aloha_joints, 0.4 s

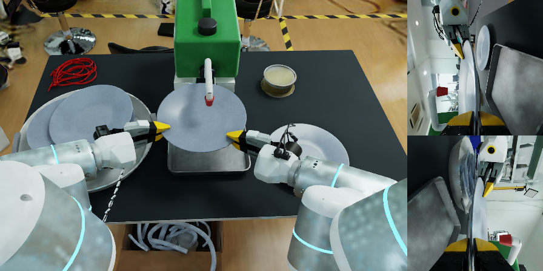R joints -57 95 -61 138 -29 102 -123, 621 -54 142, 54 81 -24, 15 19 97, 4. L joints 70 93 50 134 13 81 132, 652 118 141, 44 -87 -21, -10 19 -98, 3. Camera 57 38 845, 63 -2 -78, -2 -100 1
[1.228, 1.629, 0.879, 2.335, 0.221, 1.410, 2.299, 0.02, -0.995, 1.661, -1.060, 2.402, -0.513, 1.789, -2.146, 0.03]

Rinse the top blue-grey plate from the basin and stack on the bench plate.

[1.194, 1.621, 0.892, 2.324, 0.282, 1.423, 2.257, 0.00, -1.016, 1.688, -1.048, 2.400, -0.507, 1.760, -2.150, 0.00]
